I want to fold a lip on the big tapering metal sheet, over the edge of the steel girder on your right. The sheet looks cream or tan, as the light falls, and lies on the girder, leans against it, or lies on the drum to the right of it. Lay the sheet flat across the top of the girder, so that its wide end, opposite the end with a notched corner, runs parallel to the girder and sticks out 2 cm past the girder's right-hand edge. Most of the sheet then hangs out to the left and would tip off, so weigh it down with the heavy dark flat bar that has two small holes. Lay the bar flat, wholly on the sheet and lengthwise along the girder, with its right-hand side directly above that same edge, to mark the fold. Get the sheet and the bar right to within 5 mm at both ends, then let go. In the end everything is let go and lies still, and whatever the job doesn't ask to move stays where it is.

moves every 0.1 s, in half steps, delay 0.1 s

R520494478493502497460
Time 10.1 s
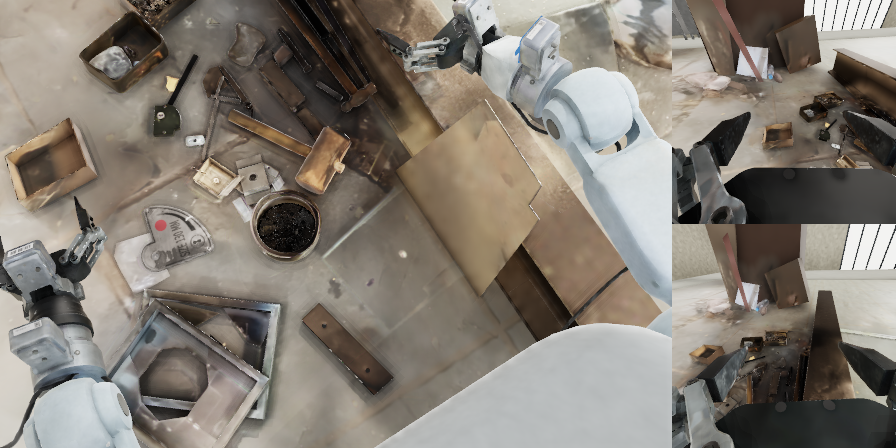C573 R518703390428525565567499574102e616690260 L404706319461528588592501540101e473700172

R539488456487504494460
R533484464492502494460
R534484462492502494474
R542484453488504493485
R546482448487504490494e550454465
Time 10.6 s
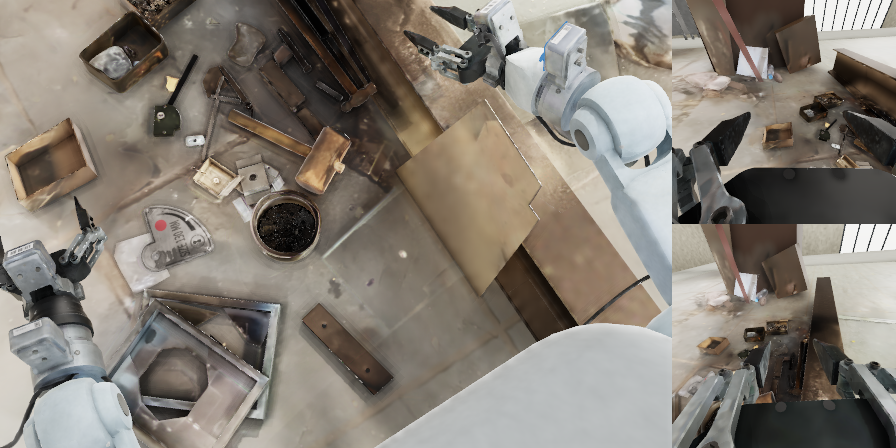C573 R528701379432536564569504572047e621685252 L404706319461528588592501540101e473700172

R547484446486504492500e556446467
R548490444487504490500
R546492444487504490500
R545492446486506492500e545442461
R546498444486506492500e549430462
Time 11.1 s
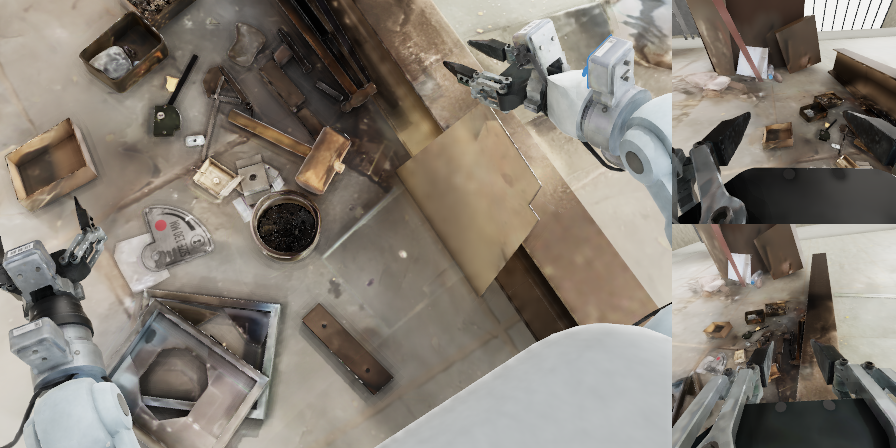C573 R539698366438549561573510567046e631674242 L404706319461528588592501540101e473700172

R547508442485502489500
R544512443484504491500
R546512444486506492500e538420462
R545516441487504490500e537414464
R544520443485502489500
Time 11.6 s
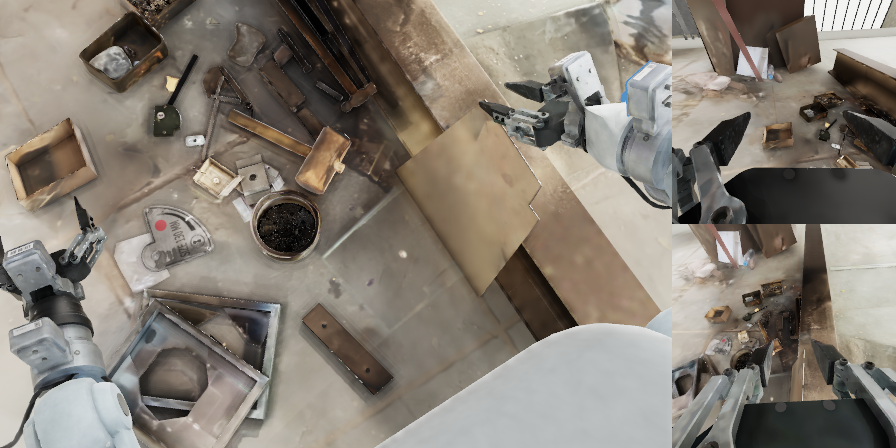C573 R551701351444561556577513563046e641656233 L404706319461528588592501540101e473700172

R542522444485502489500
R542522444486504492500e516430463
R541526441486506492500e513424464
R542528442484504491500
R538524447486504492500
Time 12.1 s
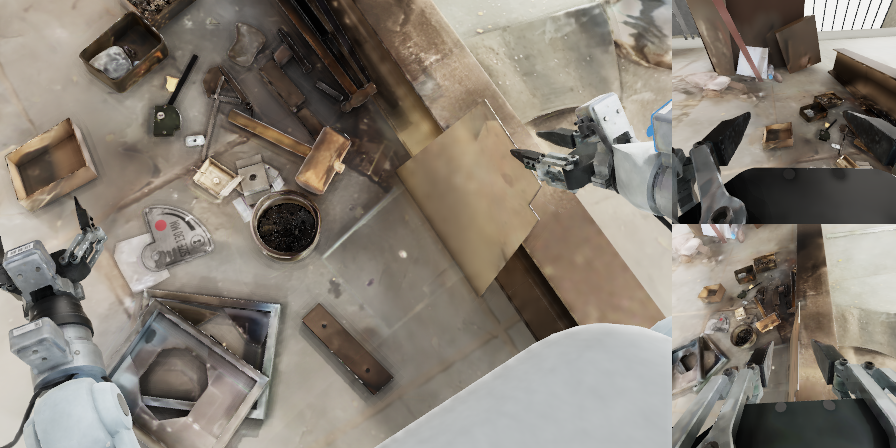C573 R561707336450572548580515559046e644640224 L404706319461528588592501540101e473700172

R527514468492504494500e510440491
R518510473493502497500e517432505
R519514471492500494500
R520514474493500495500
R516508479495502496500e509444508
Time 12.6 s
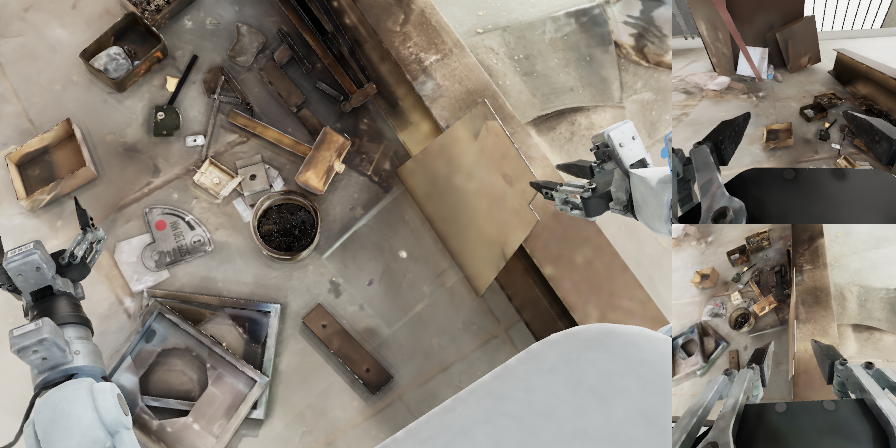C573 R567711329454577544581516556046e646627222 L404706319461528588592501540101e473700172

R514508482e512436518
R511508481495498496500
R509508484494500498500
R507504490e507458518
R507506488496500498500e508452521
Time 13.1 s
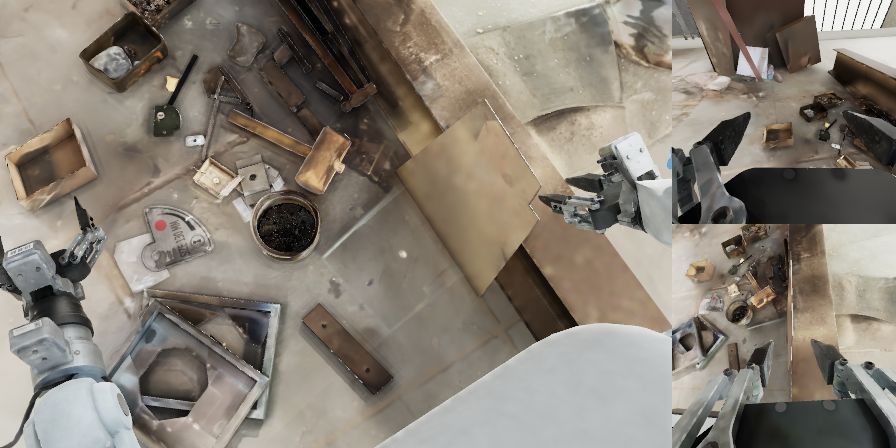C573 R569712326456579543583517554046e647618223 L404706319461528588592501540101e473700172

R511508485495500496500
R505504493
hold
hold
hold
R490522513497502501480
